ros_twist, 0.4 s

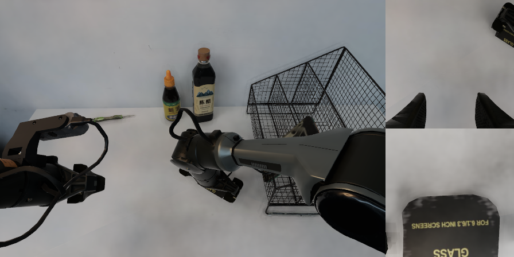R 334 -23 20, 26 -22 -94, -58 -81 3, 100. L 228 207 198, 46 -33 -82, -16 -94 29, 36. Camera 16 21 556, 69 1 -73, 0 -100 -2

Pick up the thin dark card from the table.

right_twist: {linear: {x: 0.000, y: 0.001, z: -0.026}, angular: {x: 0.00, y: 0.00, z: 0.02}}
right_gripper: {position: 0.092}
left_twist: {linear: {x: 0.000, y: 0.000, z: 0.000}, angular: {x: 0.00, y: 0.00, z: 0.00}}
left_gripper: {position: 0.036}
